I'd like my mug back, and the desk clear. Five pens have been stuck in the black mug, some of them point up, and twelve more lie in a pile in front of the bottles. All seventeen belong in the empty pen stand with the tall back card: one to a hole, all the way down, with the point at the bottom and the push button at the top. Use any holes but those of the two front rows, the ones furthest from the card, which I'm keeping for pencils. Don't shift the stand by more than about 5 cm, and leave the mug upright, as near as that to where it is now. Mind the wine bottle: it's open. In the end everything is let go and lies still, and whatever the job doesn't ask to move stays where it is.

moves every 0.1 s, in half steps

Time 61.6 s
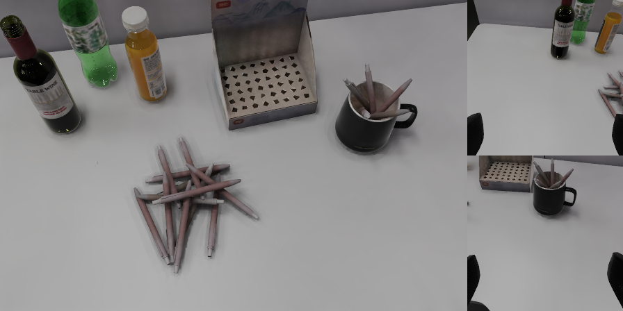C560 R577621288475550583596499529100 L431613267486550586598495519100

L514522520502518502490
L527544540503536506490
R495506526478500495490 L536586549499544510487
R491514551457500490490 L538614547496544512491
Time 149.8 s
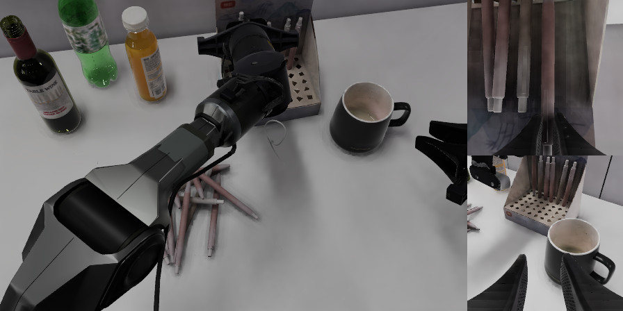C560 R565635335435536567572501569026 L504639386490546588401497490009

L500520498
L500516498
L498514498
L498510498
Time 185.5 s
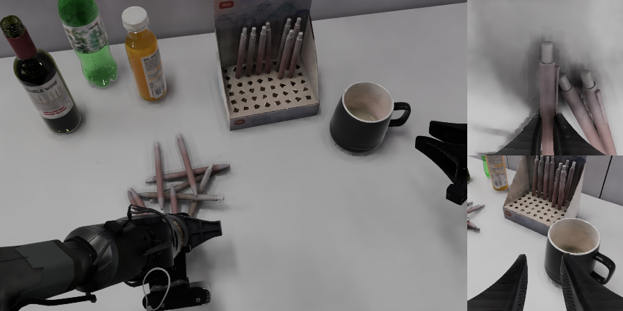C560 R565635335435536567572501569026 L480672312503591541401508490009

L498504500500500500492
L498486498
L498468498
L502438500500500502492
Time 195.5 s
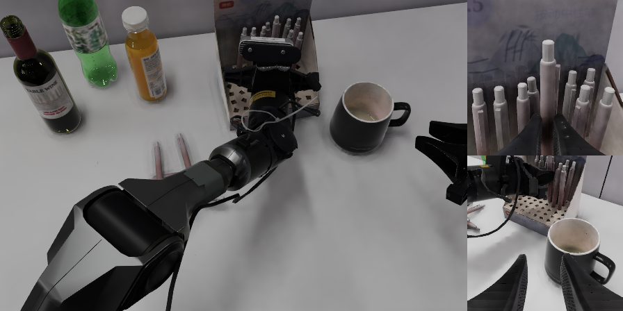C560 R565635335435536567572501569025 L518647385509520598599503490009

L500460498
L501450496504498499492
L507450477
L514450457504500497492
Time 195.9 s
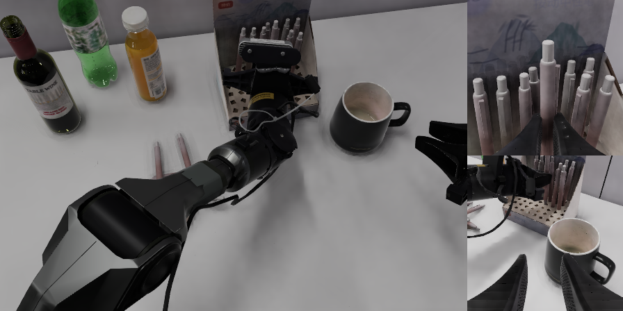C560 R565635335435536567572501569025 L517650382509526596599505489009

L519444444507500495492
L522428440513498494492
L521420450515498492492
L520418458517498490492
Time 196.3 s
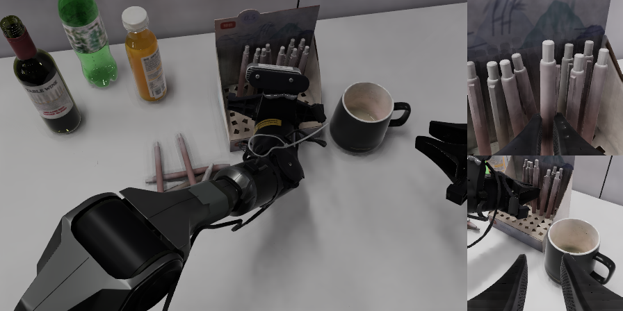C560 R565635335435536567572501569025 L519652372509529595599507488009

L515418480517498490492
L510416497517498490492
L509416507519498490492
L509416509519498490492
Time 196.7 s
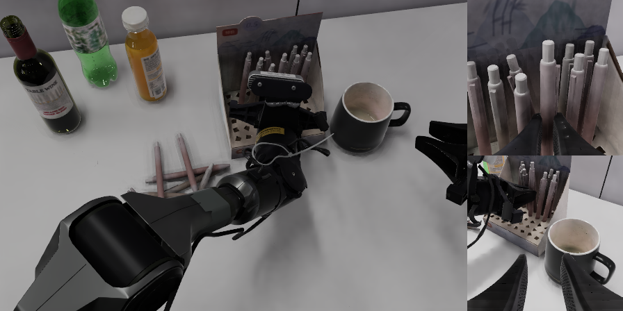C560 R565635335435536567572501569025 L520652369509530595599507488009

L509416507517498490492
L509418507517498490492
L509426507517498492492
L505448509513498494492
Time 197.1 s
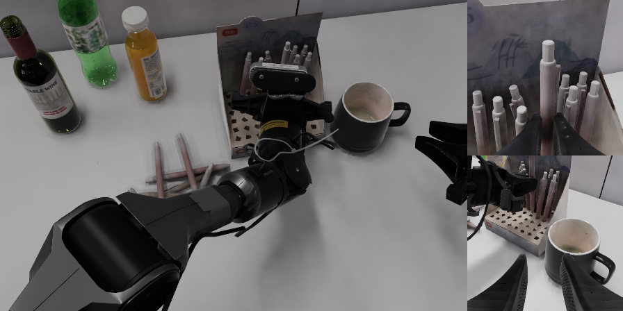C560 R565635335435536567572501569025 L521644370510524597599505489009

L503470506506500497492
L501490504
hold
hold
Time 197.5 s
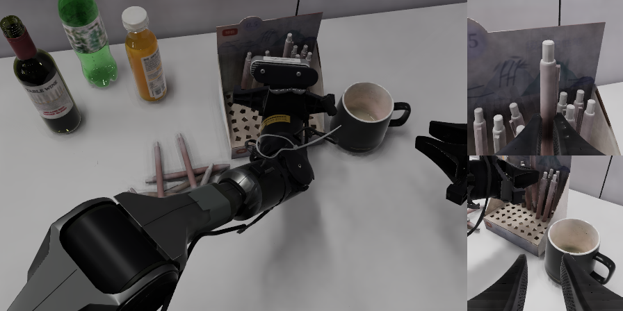C560 R565635335435536567572501569025 L521642371510521597599504489009

hold
hold
hold
hold
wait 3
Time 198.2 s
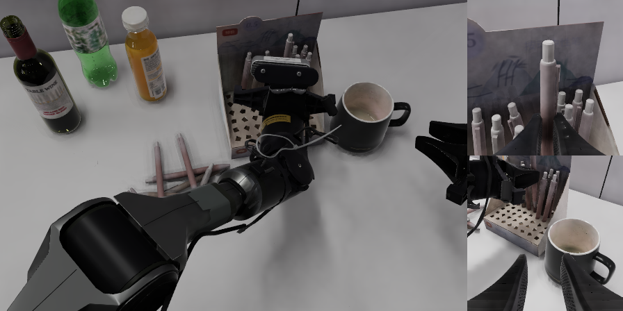C560 R565635335435536567572501569025 L521642371510522597599504489009

hold
L495504475496510499492
L492508451492522501492
L489516458490522501492
L491522479492518499492
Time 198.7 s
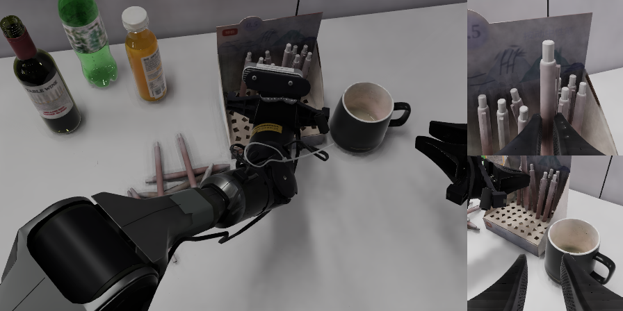C560 R565635335435536567572501569025 L521642365519525595598504479009

L494522511496510499492
L496522532
L496518528
L500518516
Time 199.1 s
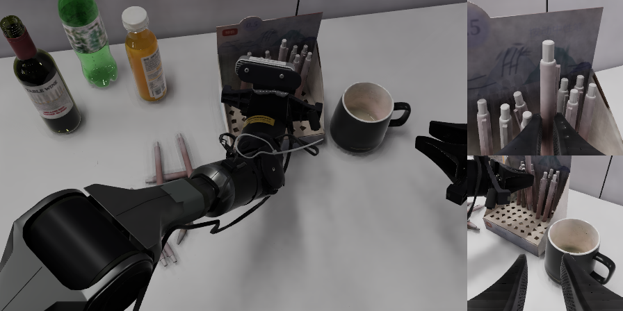C560 R565635335435536567572501569025 L519644369522526594597503477009

L499514504
L504512499
L504512497
L504510499
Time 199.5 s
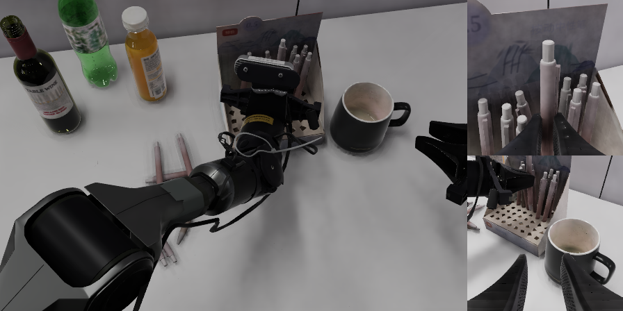C560 R565635335435536567572501569025 L519645370522526594597503477009

L502510498
L502506498
L502502498
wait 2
L503504496
L505506493
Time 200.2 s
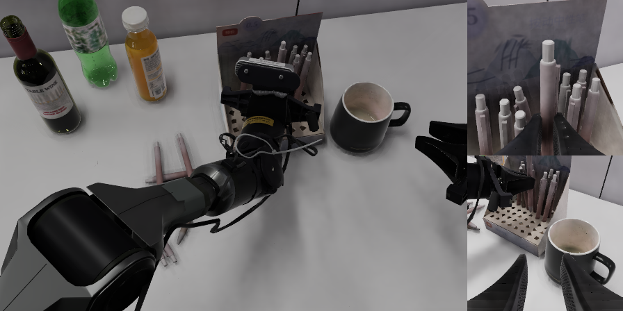C560 R565635335435536567572501569025 L519646369522527594597503477009

L503510494
L501512496
L498514498
L496512497
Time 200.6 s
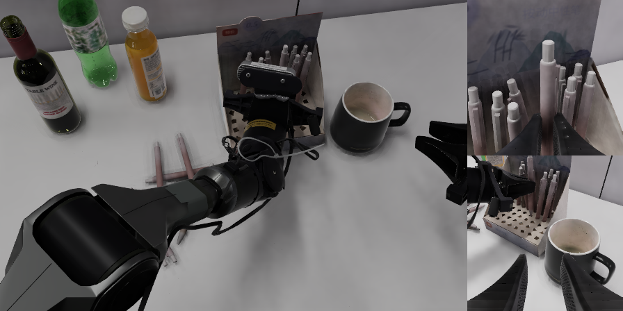C560 R565635335435536567572501569025 L520647369523527594597502476009

L496512497
L496514497
L496514497
L496516497
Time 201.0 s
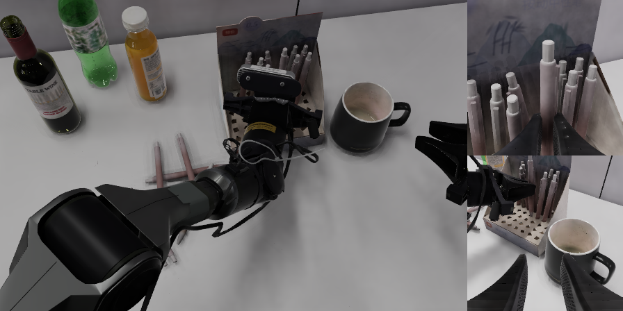C560 R565635335435536567572501569025 L520649369522527594597502476009

L496512497
L496508497
L496506497
L496506497
L496504497
L496504497
L496504497
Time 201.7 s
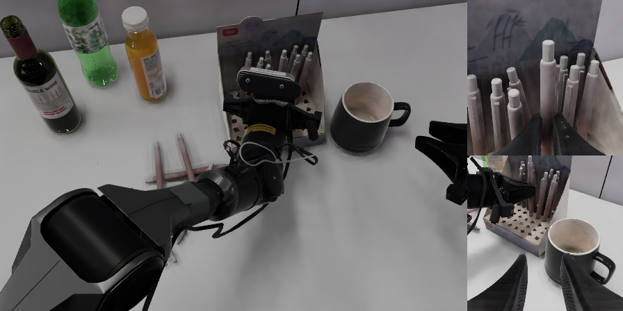C560 R565635335435536567572501569025 L520650369522527594597503476009

L496504497
hold
hold
hold
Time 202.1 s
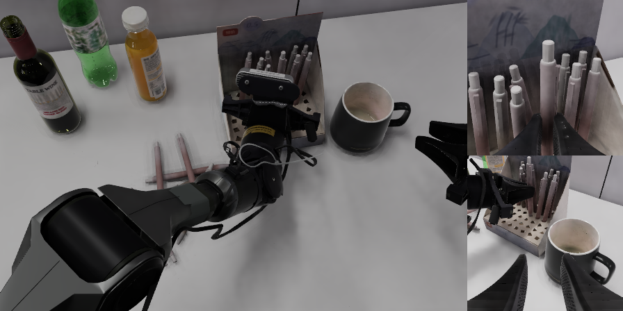C560 R565635335435536567572501569025 L520650369522526594597503477009

hold
R501502460 L500508500
R500504419498498502500 L500516500
R498502405498500500500 L500522500
R493500412 L500526500
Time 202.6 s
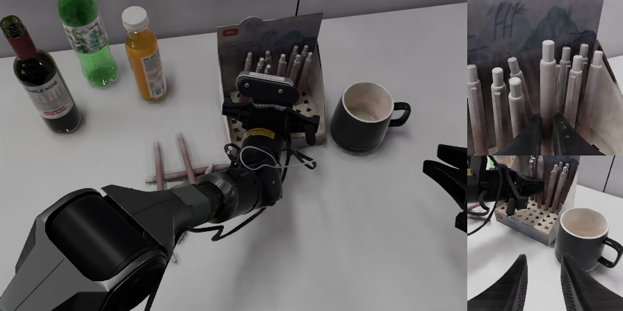C560 R566636324436537567573501569025 L520652369522526594597503477009

R495500447 L500526500
R495498473 L500524500
R495498489 L500516502500500500514
R497498494 L500508502500500500509
